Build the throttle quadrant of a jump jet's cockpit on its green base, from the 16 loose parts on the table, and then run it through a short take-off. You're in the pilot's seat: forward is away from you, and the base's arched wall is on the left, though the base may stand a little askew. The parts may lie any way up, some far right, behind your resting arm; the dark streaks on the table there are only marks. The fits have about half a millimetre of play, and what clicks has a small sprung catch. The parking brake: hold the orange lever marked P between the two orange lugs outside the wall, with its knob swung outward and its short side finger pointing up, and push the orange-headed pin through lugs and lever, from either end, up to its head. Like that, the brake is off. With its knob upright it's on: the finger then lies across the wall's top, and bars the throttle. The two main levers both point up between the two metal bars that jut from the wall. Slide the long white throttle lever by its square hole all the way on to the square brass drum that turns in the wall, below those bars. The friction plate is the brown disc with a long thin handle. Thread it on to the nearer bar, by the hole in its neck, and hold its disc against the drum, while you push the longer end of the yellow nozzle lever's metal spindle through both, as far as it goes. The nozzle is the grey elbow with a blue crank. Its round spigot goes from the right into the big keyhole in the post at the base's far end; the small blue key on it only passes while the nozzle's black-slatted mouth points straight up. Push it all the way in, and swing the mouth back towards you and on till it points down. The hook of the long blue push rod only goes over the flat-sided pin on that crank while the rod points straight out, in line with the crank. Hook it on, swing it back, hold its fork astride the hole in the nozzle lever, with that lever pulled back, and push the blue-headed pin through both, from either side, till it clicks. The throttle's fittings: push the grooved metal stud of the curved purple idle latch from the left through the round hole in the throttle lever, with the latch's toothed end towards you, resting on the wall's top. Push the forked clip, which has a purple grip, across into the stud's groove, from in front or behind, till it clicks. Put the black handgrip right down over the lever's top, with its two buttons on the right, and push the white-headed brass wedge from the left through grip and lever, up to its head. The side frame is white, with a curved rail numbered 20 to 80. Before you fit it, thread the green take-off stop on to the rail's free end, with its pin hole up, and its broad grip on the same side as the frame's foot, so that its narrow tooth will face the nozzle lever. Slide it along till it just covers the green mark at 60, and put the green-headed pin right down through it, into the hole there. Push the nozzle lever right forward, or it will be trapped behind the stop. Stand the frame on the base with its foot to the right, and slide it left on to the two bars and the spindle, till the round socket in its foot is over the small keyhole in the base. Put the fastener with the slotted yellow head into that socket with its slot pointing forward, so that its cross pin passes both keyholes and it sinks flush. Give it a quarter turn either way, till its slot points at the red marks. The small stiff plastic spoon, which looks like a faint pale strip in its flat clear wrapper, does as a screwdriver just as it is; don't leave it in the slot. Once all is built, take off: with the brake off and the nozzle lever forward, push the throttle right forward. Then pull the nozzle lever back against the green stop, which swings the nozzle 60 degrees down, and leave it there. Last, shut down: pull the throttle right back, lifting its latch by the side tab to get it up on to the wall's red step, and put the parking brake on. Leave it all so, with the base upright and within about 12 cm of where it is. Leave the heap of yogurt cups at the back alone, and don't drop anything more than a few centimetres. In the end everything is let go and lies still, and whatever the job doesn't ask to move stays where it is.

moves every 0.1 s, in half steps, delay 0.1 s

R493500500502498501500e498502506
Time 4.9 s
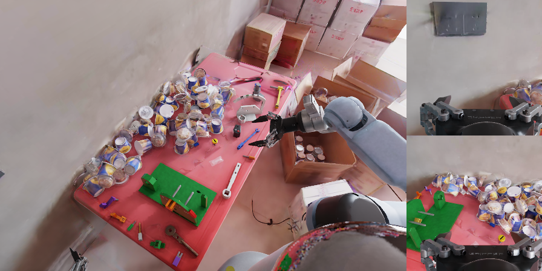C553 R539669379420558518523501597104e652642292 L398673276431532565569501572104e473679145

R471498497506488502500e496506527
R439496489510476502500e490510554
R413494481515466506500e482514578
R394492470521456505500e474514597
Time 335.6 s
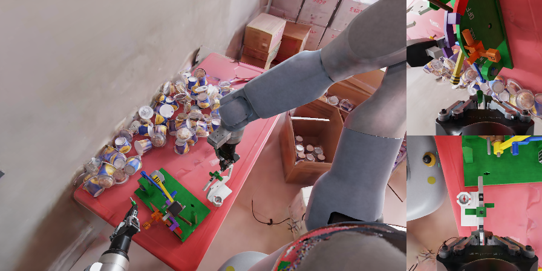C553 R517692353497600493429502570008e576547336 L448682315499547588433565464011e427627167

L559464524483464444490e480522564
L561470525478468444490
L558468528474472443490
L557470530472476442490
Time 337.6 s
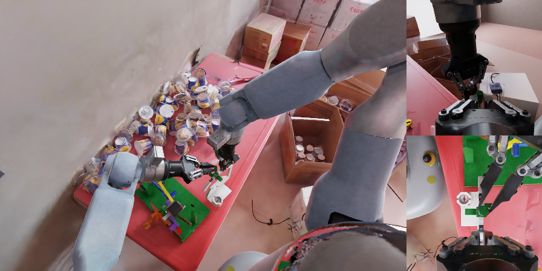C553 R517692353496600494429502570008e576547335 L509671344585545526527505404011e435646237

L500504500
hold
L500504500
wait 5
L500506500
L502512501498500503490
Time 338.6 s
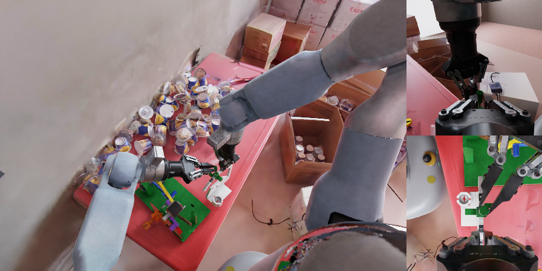C553 R517692353496600494429502570008e576547335 L509671344585545526527505404011e435646237

L504514501
L504512501
L502508501e493480503
L502504501e493480503
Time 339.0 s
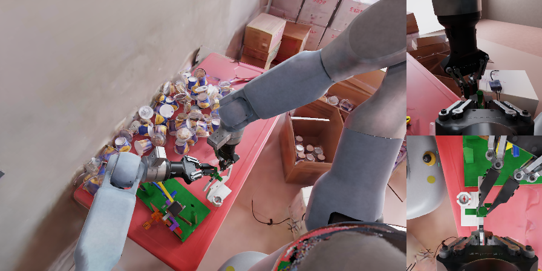C553 R517692353496600494429502570008e576547335 L511674344585546525526504404011e435646238

L496504499
hold
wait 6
L499506502499500502490
L497512501
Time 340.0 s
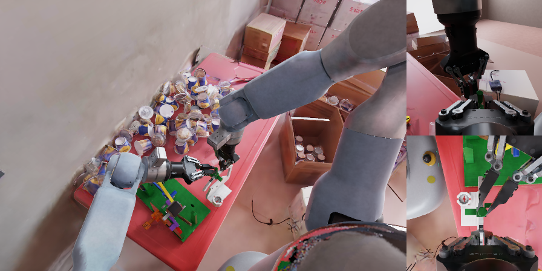C553 R517692353496600494429502570008e576547335 L510674344585547525527504404011e434644238

L499514502
L500514500
L500516500e499488504
L501516503e498486506
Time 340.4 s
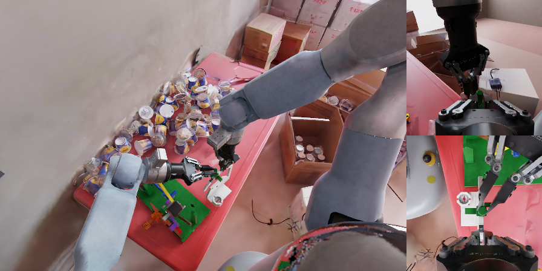C553 R517692353496600494429502570008e576547335 L510676344585546525527504404011e434644238

L497518501
L500500500
L500500500
hold
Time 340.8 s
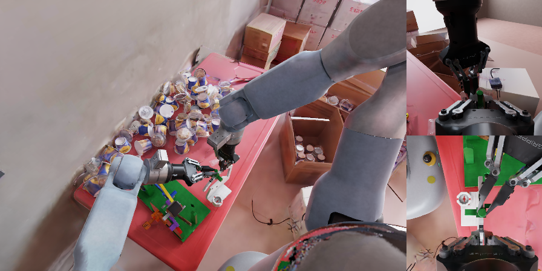C553 R517692353496600493428502570008e576547335 L510678344584547525527504404011e434643239

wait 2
L498502499
L496502499498502503490
L496506499
L496510499
L496512499
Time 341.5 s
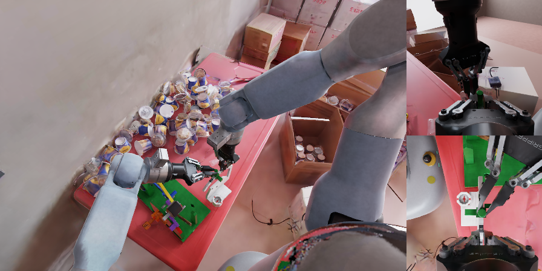C553 R516692353496600493429502570008e576547335 L510678344584548524525504403011e434642239

L497514501e497490501
L497512501e496490499
L495512497
L495510497
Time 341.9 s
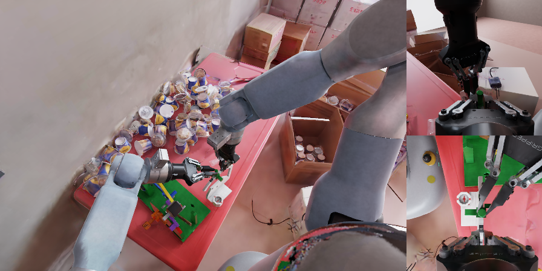C553 R517692353497600494429502570008e576547335 L511678345584548524525504403011e434641239

L500500500500500500490
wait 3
L500502500500500500514
L500502500500500500511
L500500500500500500508
hold
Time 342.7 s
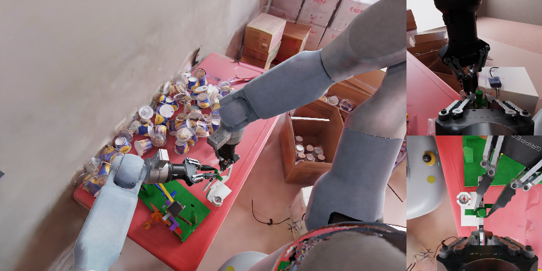C553 R517692353496600494429502570008e576547335 L511679345584548524526504403021e434641239

hold
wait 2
L483490496
L467482492
L460476494
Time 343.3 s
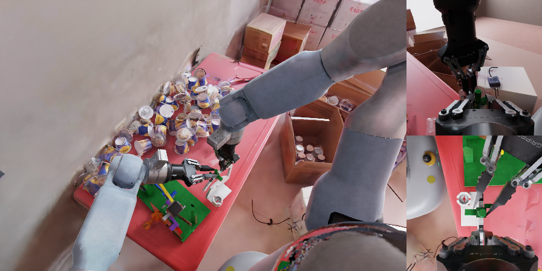C553 R517692353496600494429502570008e576547335 L508678343584548524525504403021e433640238

L465476495
L481486496
L493494500e497486498
Le497488501
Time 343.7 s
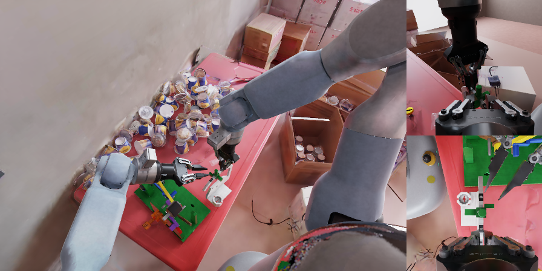C553 R517692353496600494429502570008e576547335 L503674343585547524526504403021e432638237

hold
hold
hold
L511488498501498513500
L521478495502498528500
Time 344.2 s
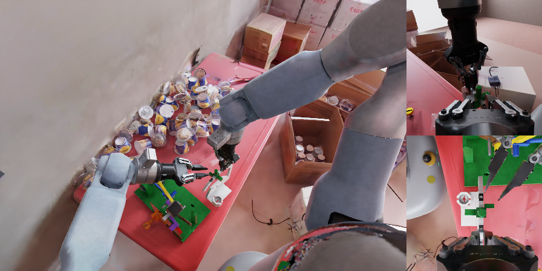C553 R517692353496600494429502570008e576547335 L503675343582551526527504404021e431633236

L524462480506498548500
L517462468507494563500
L501462452509492567500
L490468444511494568500
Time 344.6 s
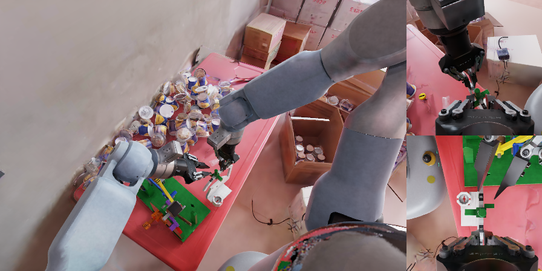C553 R517692353496600494429502570008e576547335 L506668338554578533528520406021e429615233

L470478438513492562500
L462480435515492559500e519344452
R493480500500490500493 L445488425517490553500e540304425
R487460498503480499493 L425492419520490553500
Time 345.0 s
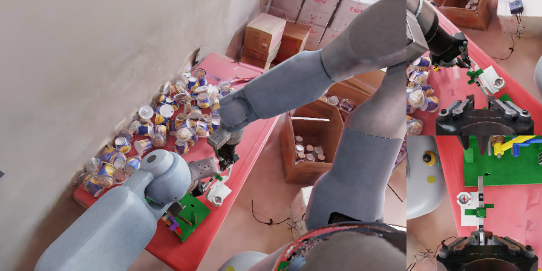C553 R517691352497600493427503568008e576546334 L499664327516588546524541412021e431589223

R467444502506458502493 L414498416519492543500
R457438499504442501493 L419502420519496533500e529426398
R448448501503436502493 L427506430515496520500e514460403
R442462503505432503493 L437508437513498514500
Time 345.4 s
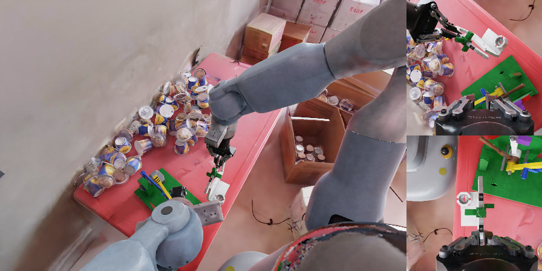C553 R509680351499600495406501535008e574544331 L482663312493581558516559421021e437568203

R442478499506432502493 L432508441512500511500
R442488496506430502493 L431512438510500507500e512496394
R441500491504430501493 L416516432e522498384
R438508488504432501493 L398516427
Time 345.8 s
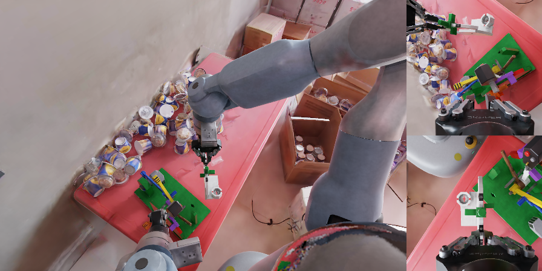C553 R497677350500600499401500483008e568545334 L467665300489576565512565425021e438569182

R435522484503432499493e453530540 L401518439
R435532482502432501493e453540547 L415516454
R435546474501440503493 L438512469
R440554471502448501493 L453510480
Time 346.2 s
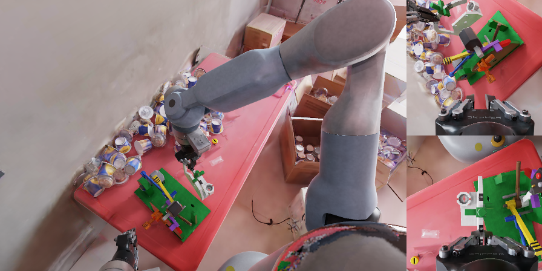C553 R484683346500600502422501438008e557551340 L451668290488576564513565425021e441573165

R456554469500466500493 L475506490
R464550471498484499493e451536525 L491502496
R474540477e465530519
R479530481
